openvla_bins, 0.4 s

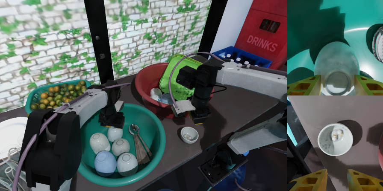R 210 97 639, 0 75 66, -20 -65 73, 23. L -135 140 709, 3 60 80, 99 12 -12, 37. Camera 651, 0 -74 -67

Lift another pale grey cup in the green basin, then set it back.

128 128 128 128 128 128 175 127 128 128 128 128 128 148
